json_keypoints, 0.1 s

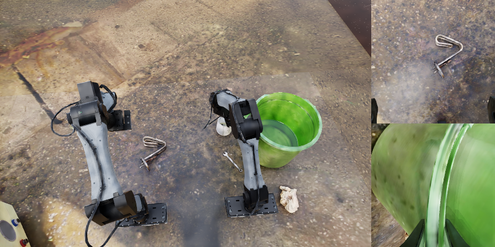R 392 -285 203, -10 -77 -63, 19 -64 75, 16. L 270 277 483, 44 1 -90, 2 -100 0, 98. Camera -161 39 1161, 51 -2 -86, -8 -100 -2
{"right": {"points": [403.9, -192.6, 278.9, 388.7, -273.2, 189.4, 395.6, -296.3, 216.4]}, "left": {"points": [217.2, 275.7, 590.9, 271.1, 217.5, 483.2, 268.2, 335.7, 482.8]}}

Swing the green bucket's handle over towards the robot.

{"right": {"points": [412.7, -189.6, 329.3, 407.1, -266.5, 235.9, 406.8, -288.9, 260.2]}, "left": {"points": [217.1, 275.7, 590.9, 271.1, 217.5, 483.3, 268.2, 335.7, 482.8]}}
